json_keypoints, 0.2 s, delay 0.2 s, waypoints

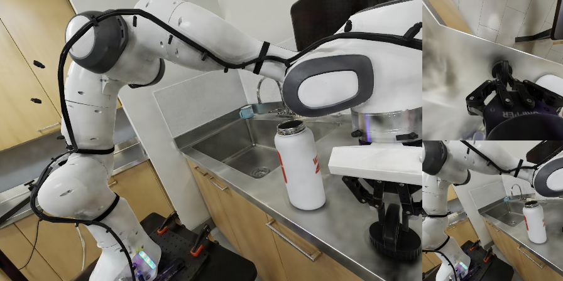R 281 -582 307, -3 1 -100, 11 99 0, 26. Camera -73 -581 641, 66 69 -29, 61 -72 -34
{"arm": {"points": [283.9, -583.2, 427.3, 278.0, -605.3, 307.3, 283.1, -559.5, 307.4]}}

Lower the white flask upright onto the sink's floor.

{"arm": {"points": [280.7, -582.5, 426.2, 277.2, -613.1, 306.4, 283.6, -553.5, 306.0]}}
